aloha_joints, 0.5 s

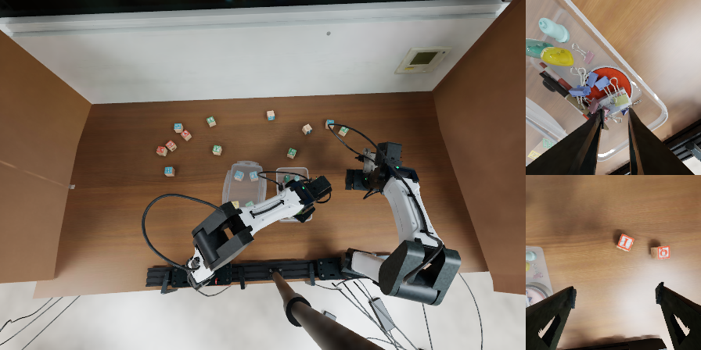R joints -15 79 54 -49 -2 -6, 278 -318 127, 27 -4 -96, -14 -99 0, 95. L joints -60 114 81 -49 -3 -13, 204 -94 72, 10 -10 -99, -72 -69 -1, 28. Camera 15 41 918, 36 -2 -93, -5 -100 0
[-1.051, 1.985, 1.408, -0.861, -0.048, -0.229, 0.29, -0.264, 1.379, 0.944, -0.850, -0.029, -0.106, 0.99]

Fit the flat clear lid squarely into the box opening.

[-1.031, 1.837, 1.482, -1.055, -0.040, -0.275, 0.28, -0.169, 1.397, 0.975, -0.848, -0.003, -0.015, 1.00]
